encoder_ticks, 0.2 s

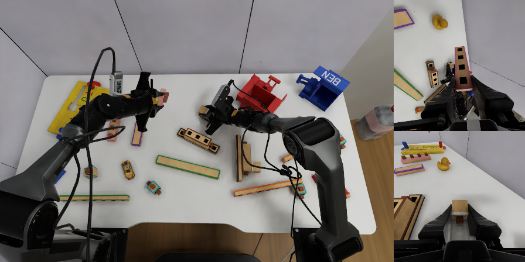R joints 23 136 -74 -57 -36 30, 450 8 22, 44 74 -51, 86 -52 0, 31. L joints -14 90 -61 -40 29 -55, 396 143 210, 54 -45 -71, 74 -14 66, 31. Camera 12 8 854, 40 3 -92, 0 -100 -4
2307,3596,1204,1399,1639,2389,31,1891,3075,1351,1588,2373,1423,31

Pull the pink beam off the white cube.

2307,3597,1203,1391,1646,2398,0,1891,3075,1351,1588,2373,1423,0
